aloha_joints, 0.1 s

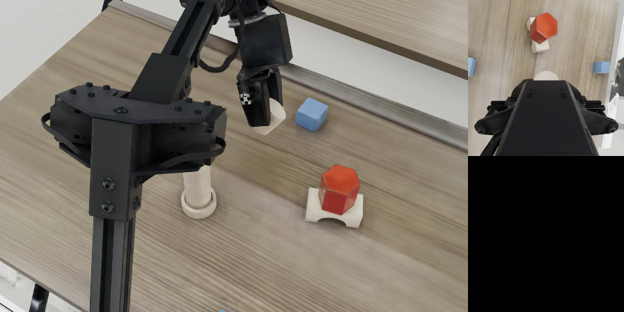R joints 16 34 -27 -17 107 92, 364 53 116, -31 -41 -86, -91 -13 39, 28. Camera -23 -120 583, 54 29 -79, 48 -88 0
[0.276, 0.598, -0.464, -0.302, 1.866, 1.598, 0.54]

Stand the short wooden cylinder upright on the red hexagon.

[0.268, 0.579, -0.446, -0.374, 1.887, 1.717, 0.33]
